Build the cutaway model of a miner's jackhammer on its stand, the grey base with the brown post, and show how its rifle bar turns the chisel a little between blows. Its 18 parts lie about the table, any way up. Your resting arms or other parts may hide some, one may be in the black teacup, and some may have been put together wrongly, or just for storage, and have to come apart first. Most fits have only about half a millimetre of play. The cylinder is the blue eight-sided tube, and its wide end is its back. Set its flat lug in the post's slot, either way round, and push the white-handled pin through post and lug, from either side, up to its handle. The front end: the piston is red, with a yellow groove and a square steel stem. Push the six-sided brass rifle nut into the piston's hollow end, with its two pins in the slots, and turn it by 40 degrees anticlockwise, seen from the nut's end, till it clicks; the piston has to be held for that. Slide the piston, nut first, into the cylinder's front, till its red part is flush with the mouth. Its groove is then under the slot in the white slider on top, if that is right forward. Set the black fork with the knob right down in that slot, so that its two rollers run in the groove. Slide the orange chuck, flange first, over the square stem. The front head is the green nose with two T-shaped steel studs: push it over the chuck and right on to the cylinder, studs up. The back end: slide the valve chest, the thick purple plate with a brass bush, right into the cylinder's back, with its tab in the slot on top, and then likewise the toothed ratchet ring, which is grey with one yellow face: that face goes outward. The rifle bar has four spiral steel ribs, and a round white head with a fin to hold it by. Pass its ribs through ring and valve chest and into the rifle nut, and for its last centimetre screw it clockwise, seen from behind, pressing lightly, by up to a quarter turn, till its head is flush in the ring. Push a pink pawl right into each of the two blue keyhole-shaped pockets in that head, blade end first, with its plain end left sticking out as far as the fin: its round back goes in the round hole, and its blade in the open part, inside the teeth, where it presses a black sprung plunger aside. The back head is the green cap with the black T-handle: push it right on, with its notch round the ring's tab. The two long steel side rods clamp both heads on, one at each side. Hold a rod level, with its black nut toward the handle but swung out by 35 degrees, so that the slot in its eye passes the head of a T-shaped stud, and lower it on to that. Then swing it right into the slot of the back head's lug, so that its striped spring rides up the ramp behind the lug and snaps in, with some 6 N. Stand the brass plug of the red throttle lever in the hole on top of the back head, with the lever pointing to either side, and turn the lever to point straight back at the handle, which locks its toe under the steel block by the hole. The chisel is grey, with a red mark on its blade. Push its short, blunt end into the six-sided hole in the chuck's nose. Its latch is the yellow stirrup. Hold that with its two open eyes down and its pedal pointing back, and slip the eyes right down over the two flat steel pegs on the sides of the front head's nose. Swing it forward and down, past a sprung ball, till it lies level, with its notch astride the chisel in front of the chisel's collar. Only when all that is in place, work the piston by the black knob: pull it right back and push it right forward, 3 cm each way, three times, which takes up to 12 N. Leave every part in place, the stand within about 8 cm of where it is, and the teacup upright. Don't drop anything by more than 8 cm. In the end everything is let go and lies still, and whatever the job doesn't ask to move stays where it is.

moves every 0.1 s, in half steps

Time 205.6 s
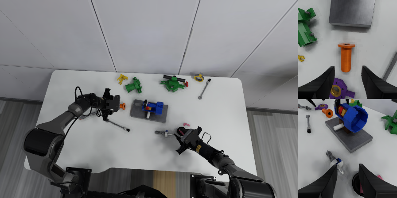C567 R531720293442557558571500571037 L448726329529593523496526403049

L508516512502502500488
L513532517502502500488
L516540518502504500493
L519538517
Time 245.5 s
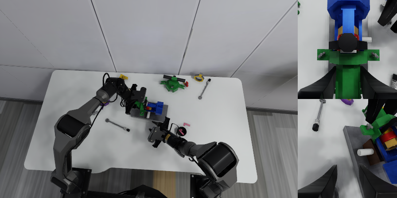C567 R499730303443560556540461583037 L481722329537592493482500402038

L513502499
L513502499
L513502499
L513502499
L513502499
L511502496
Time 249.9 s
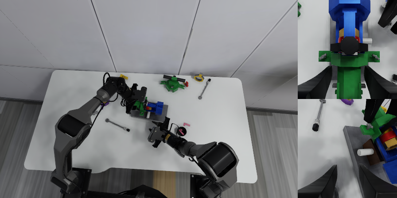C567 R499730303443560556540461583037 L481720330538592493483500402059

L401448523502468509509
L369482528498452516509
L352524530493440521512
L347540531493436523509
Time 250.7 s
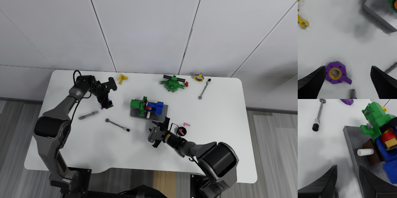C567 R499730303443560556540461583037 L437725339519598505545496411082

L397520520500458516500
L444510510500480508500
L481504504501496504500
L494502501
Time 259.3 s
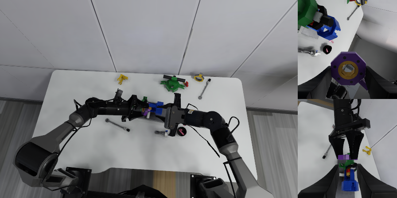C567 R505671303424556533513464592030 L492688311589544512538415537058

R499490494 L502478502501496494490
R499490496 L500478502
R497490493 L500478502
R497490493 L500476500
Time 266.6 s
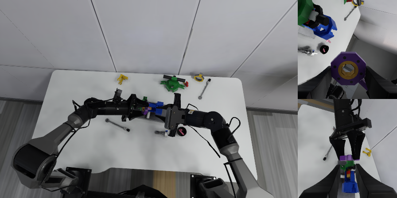C567 R504669303423554532513465593026 L492685311590542513535414538058

R478524516502500502495
R477534519500500502500
R477536519
R475536519500500502500
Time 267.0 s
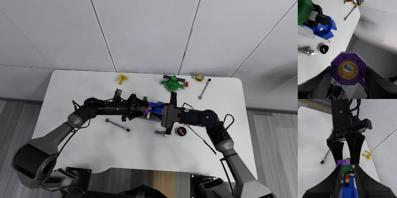C567 R500672305421551532514464592021 L492685311590542513535414537058

R482532514
R485528511
R486526509
R484526507
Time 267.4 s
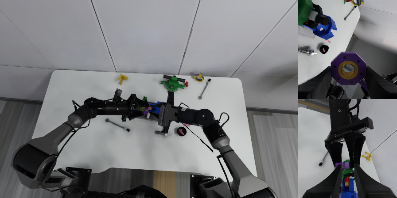C567 R497674307420550533515464592021 L492685311590542513535414537058

R484526509
R484526509
R484526509
R490522508
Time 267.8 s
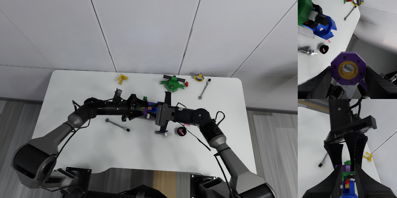C567 R495676308420551532515464592021 L492685311590542513535414537058

R495518505
R497514503
R497514503
R497514503
R497514503
R497514503
R497514503
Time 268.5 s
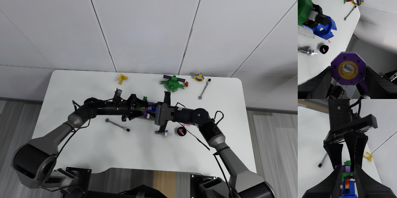C567 R495676308420551532515464592021 L492685311590542513535414537058

R498512502
R500508500
R500506500
R500506500
R500506498
R500504498
hold
R500504498
R500504498
R500504498
hold
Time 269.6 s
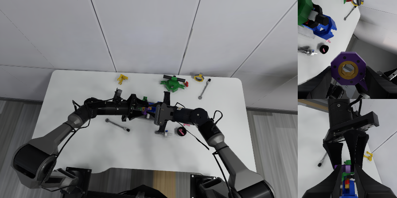C567 R495677308421551532515464592021 L492685311590542513535414537058

hold
hold
hold
R500500500500500500479
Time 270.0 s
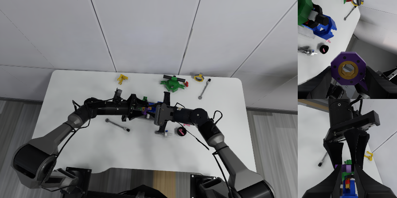C567 R495678308421552532515464592014 L492685311590542513535414537058

R500500500500500500479
R500500500500500500492
R500500500500500500493
R500500500500500500493
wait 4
L502500502500500500514
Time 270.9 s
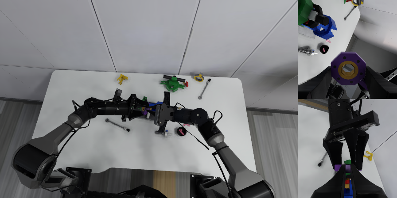C567 R495678308421551533515464592008 L492685311590542513535414537058

L502500502500500500513
L500500500500500500511
L500504498
L500506498
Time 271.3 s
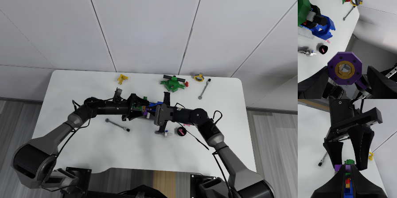C567 R495678308421552532514465592008 L492684312590542514535414536070

L498506498
L498506498
L500506498
L500506498
L484500496
L473494494
L467492493
L475498492
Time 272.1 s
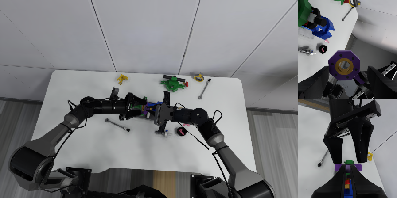C567 R495677309421551533515464592008 L489681312590540515533413536070

L479502491
L482510490495502505500
L480512487495502505500
L480512487495502505500
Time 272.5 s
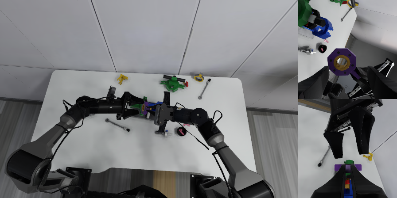C567 R495677309421551533515464592008 L487680312590540515533413535070

L480510489495502505500
L480512489495502505500
L484516488495502505500
L490516490495500503500
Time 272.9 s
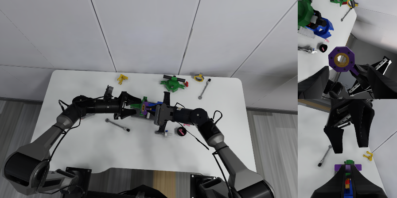C567 R495678308421551533515464592008 L484678311590540514534412535070

L494518490495500503500
L496520491495500503500
L495520493495500503500
L495518493495500503500
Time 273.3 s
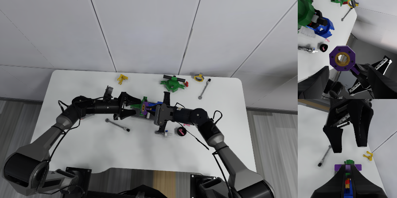C567 R495678308421551533515464592008 L484678311590541514534413535070

L497518493
L497518493
L497518493
L497518493495502503500
L497518493495500503500
L497516495
L497516495
L498514498
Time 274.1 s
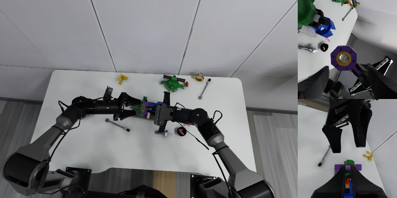C567 R495678308421551533515464592008 L484679311590541514534413536070

L498512498
L498512498
L498512498
L498512498
L498512498
L498512498
L498510498
L498508500
L500506500
L500506500
L500506500
L500506500
R538500504495500495493 L498506500
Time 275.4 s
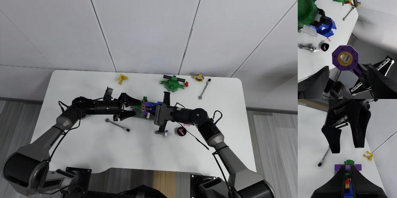C567 R495678309421552533515464592008 L484680310590541514534413537070

R574500510490500492493 L498506500
R605520524479502483493 L512548492511508517500
R615536534472504477493 L528588486523518534500
R602570546463506471493 L540622478533524544500
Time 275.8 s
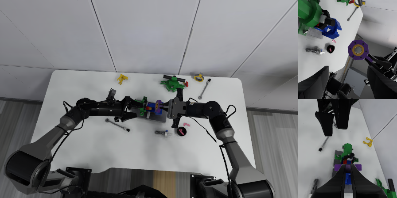C567 R509680313426560530514470594008 L485684309588546513541414531070

R587598552460508470493 L544638477536526549500
R559620548458510470493 L544638477538528550500
R540632542460510470493 L544636479538528550500
R503610525466508476493 L542630479538528548500
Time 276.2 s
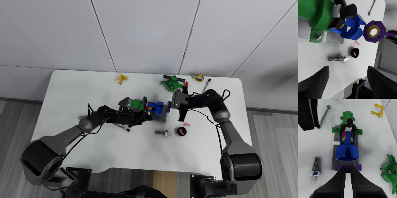C567 R522702321441579515515493599008 L494709303572568510568427503070

R476586515477508483493 L540626478541528546500
R472544508488504491493 L525584489530520531500
R482516508497504497493 L513542499517510516500
R494500507 L503512507509502506500
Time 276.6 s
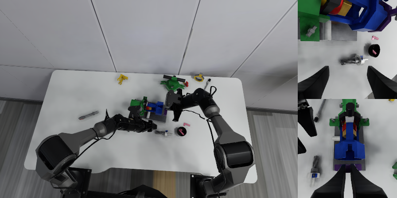C567 R518710321446584509517500599008 L498722299562578512579440486070

R499498506 L502504509
R499498506 L502502509
R499496506 L503502507
R499498504 L503502505
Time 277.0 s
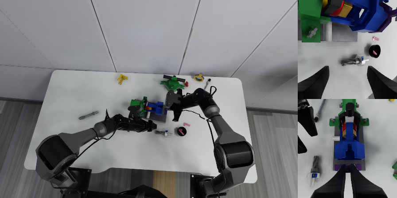C567 R518710321446584509517500598008 L498722300561578512579440486070

R499498504 L503502505
R501498504 L503502505
R499498504 L503502505
R499498504 L503502505
R499498504 L503502507
R501498504 L501502504
R499498504 L501500504
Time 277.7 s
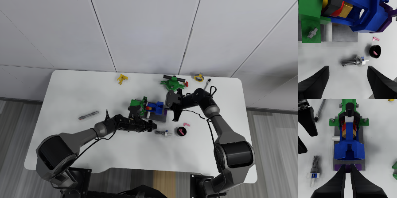C567 R518710321446584509517500598008 L498722300561578513579440486070

R499498504 L501500504
R499498504 L503500505
R499498504 L503500505
R499498504 L501500504
R499498504 L502500502
L503500503
L503500505
L501500504
hold
L501500504
L502500502
L501500504
L501500504
R500502502500500502493 L502500502
R500504502497502505493 L501500504
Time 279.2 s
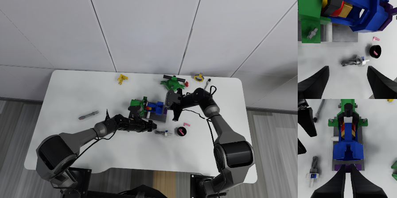C567 R518711322446584510518500598008 L498722300561578513579441485070

R495502503497502505493 L501500504
R489500502 L502500502
R491498504 L503500503
R491496502 L501500504
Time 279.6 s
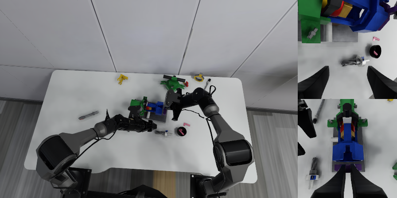C567 R518711322445583509518501598008 L498722300561578513579441485070

R493496503 L501500504
R494496501 L501500504
R494496501 L502500502
R494498499 L503500503
R494498499 L501500504
R494498499
R494498499 L502498502
R494498499 L502498502
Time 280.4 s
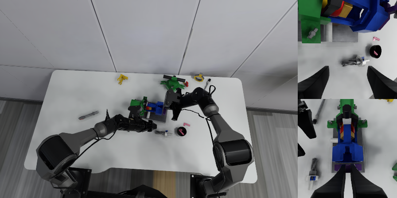C567 R517711323445583509518501598008 L497722300561578513579441485070

R496498499 L503498503
L502500502
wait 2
L502498502
L502498502
L502500502
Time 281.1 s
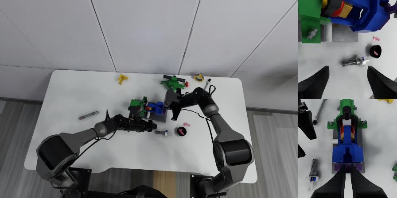C567 R517711323444583509519501598008 L498722300561578513579441485070

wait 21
R500498500500498500493
hold
hold
hold
hold
hold
hold
hold
hold
R498500498498498502493
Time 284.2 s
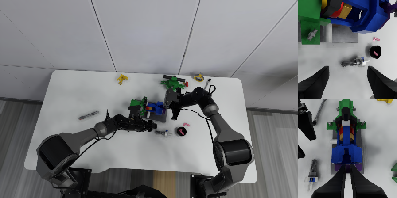C567 R517710323444582510519501598008 L498722300561578513579441485070

hold
hold
hold
hold
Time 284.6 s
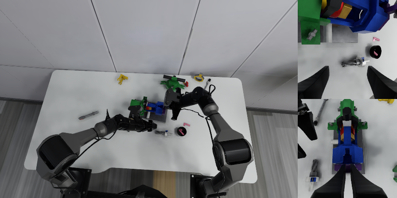C567 R516710323444582508518502598008 L498722300561578513579441485070

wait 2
R498498500
R496500501
R493500503
R491500504500500498493
R485500503499500494493
R483500502500500492493
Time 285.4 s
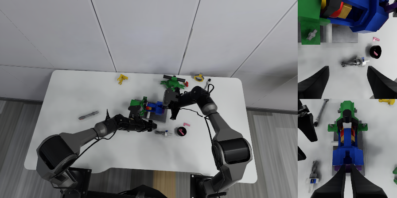C567 R515710323444583508517502598008 L498722300561578513579441485070

R485500503500500492493
R485502503
R483502504
R487502503
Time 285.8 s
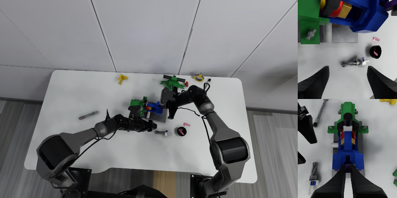C567 R513710323446584507517502599008 L498722300561578513579441485070

R487502505
R483502504
R485502503
R485500505
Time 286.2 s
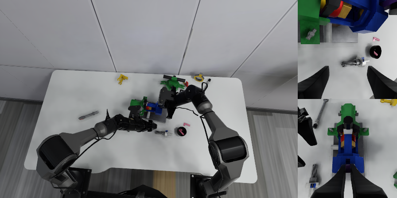C567 R511710324447584507517503599008 L498722300561578513579441485070

R483500504
R485502505
R485502505
R481500504
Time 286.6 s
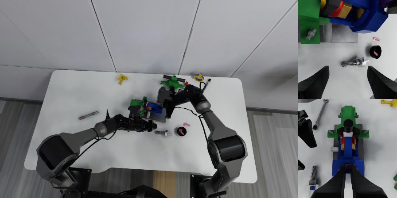C567 R509710324447584507517503599008 L498722300561578513579441485070

R483502502
R489502502
R489500502
R490502500
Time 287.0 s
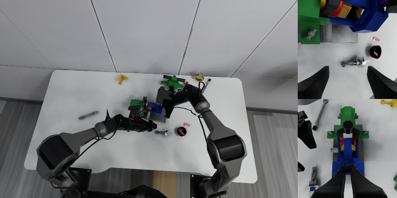C567 R509710324447585507517503598008 L498722300561578513579441485070

R490502500
R489502502
R490502500
R490502500
R490502500
R490502500
R490502500
R492500500
R492500500
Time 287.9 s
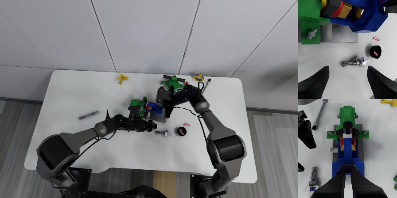C567 R509710324448585507517503598008 L498722300561578513579441485070

R492500500
R500500500
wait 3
R500500500500500500514
R500500500500500500507
hold
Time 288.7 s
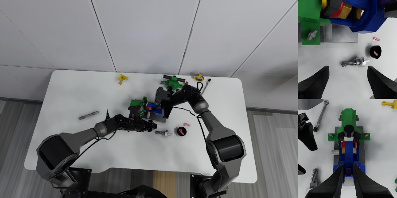C567 R507710324447584507517503599016 L498722300561578513579441485070

R509502504
R515504505
R513504505
R513502505
R513504505
R513504505
R512502503
R512502503
R513502505
R513502505
R513502505
R513502505
R513502505
R513502505
R512502503
R510502502
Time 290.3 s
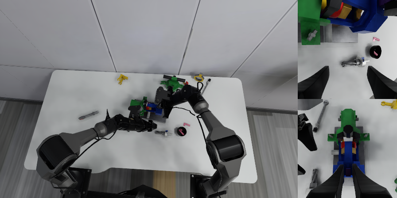C567 R507710324447584507517503598014 L498722300561578513579441485070

R506502499
R504502499
R504502499
R504502499
R504502499
R504502499
R504502499
R504502499
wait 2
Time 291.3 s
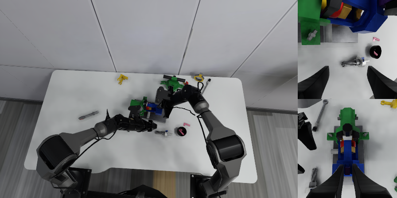C567 R508710324447585507517502598014 L498722300561578513579441485070

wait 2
R509452506500508500500 L449502525506492512500
R517402514500516498500 L399504549512482521500
R541388536502540498504 L359504569518474529500
R564396553506560499500 L341502577522470530500
